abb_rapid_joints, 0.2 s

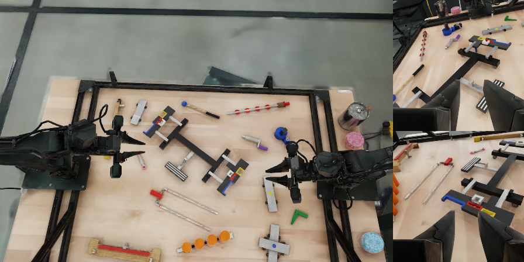R joints 12 27 6 -2 11 11, -16 -211 131, 0 92 -40, 99 -5 -10, 19. L joints 11 31 13 -4 2 14, 40 196 179, 13 -92 -36, -98 -5 -21, 20. Camera -305 29 1070, 42 0 -91, 3 -100 2
T_ROB_R: MoveAbsJ [11.6,27.1,5.6,-1.9,10.8,10.8], vmax, fine, tool0;
T_ROB_R: g_MoveTo 19.3;
T_ROB_L: MoveAbsJ [11.0,30.6,13.0,-4.3,2.1,14.4], vmax, fine, tool0;
T_ROB_L: g_MoveTo 20.5;

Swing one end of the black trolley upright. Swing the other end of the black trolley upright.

T_ROB_R: MoveAbsJ [16.9,46.5,11.9,-3.4,24.7,27.0], vmax, fine, tool0;
T_ROB_R: g_MoveTo 0.0;
T_ROB_L: MoveAbsJ [27.4,54.5,26.4,-11.3,17.8,33.3], vmax, fine, tool0;
T_ROB_L: g_MoveTo 0.0;
